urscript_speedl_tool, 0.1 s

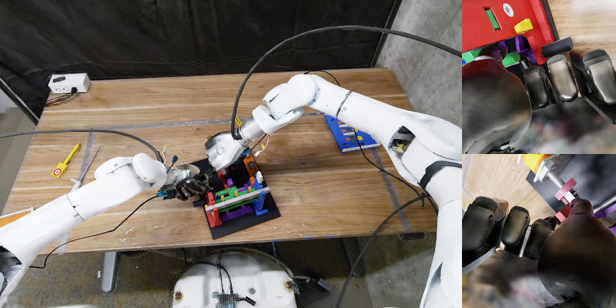R -28 759 448, -8 97 23, 96 1 28, 35, tips -20 -143 240, -18 -187 241, 3 -143 142, 23 -147 143, 40 -148 124. L -48 797 382, 67 62 -40, -27 71 66, 23, tips -42 150 231, -42 181 230, -19 151 138, 1 153 133, 18 163 120. Camera 875, 0 83 55, 100 0 0

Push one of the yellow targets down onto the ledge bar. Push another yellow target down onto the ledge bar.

speedl(in_tool([-0.004, 0.006, -0.115, -0.02, -0.01, 0.00]), a=5) # right
rq_move(153) # right
set_thumb([0.000, 0.000, 0.000]) # right
set_index([0.000, 0.000, 0.000]) # right
set_middle([0.000, 0.000, 0.000]) # right
set_ring([0.000, 0.000, 0.000]) # right
set_little([0.000, 0.000, 0.000]) # right
speedl(in_tool([0.004, -0.004, -0.091, 0.04, 0.01, -0.01]), a=5) # left
rq_move(184) # left
set_thumb([0.000, 0.000, 0.000]) # left
set_index([0.000, 0.000, 0.000]) # left
set_middle([0.000, 0.000, 0.000]) # left
set_ring([0.000, 0.000, 0.000]) # left
set_little([0.000, 0.000, 0.000]) # left
